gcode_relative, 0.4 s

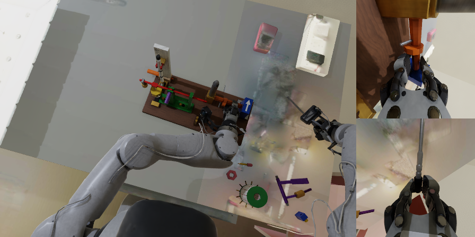R 555 -500 72, 32 7 -94, 83 -50 25, 21. L 558 -148 76, 87 -6 -48, 48 -4 88, 19. Camera 242 4 1031, 21 6 -98, 26 -97 0

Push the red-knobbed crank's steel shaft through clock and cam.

T1 G91 G1 X-7.6 Y39.5 Z8.1 A-1.0 B-1.6 C15.4 S0.0
T2 G91 G1 X0.0 Y0.0 Z0.0 A0.0 B0.0 C0.0 S0.0
